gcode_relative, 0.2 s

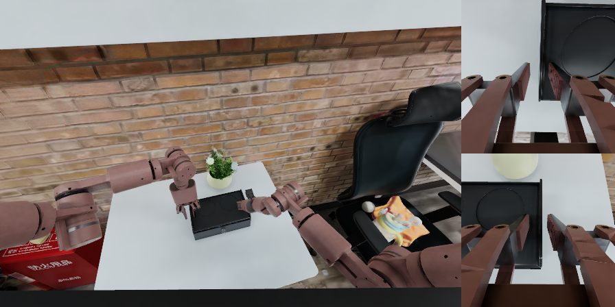R 532 -66 93, 56 15 -82, 26 -97 0, 27. L 479 166 90, -4 0 -100, 27 -96 -1, 27. Base. Camera 58 1 839, 72 0 -69, -1 -100 0

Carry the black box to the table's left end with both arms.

T1 G91 G1 X-0.4 Y-0.3 Z-2.4 A0.0 B0.0 C0.0 S26.3
T2 G91 G1 X0.1 Y-0.7 Z-1.1 A0.0 B0.0 C0.0 S25.9
